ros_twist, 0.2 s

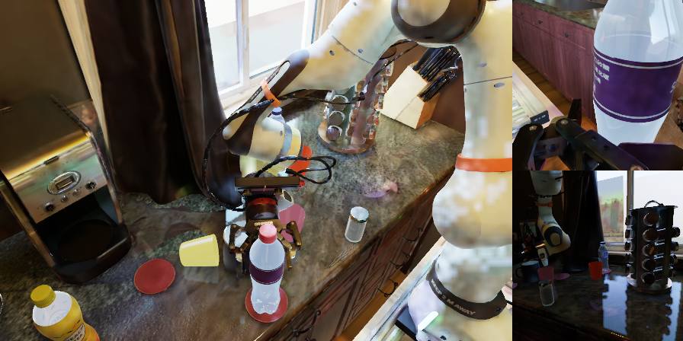R 269 265 128, -76 60 -23, 62 78 0, 88. Camera -7 548 749, 55 -50 -66, -67 -74 0

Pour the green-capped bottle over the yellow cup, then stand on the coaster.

twist: {linear: {x: 0.132, y: -0.105, z: 0.045}, angular: {x: -0.11, y: -0.16, z: -0.17}}
gripper: {position: 0.088}
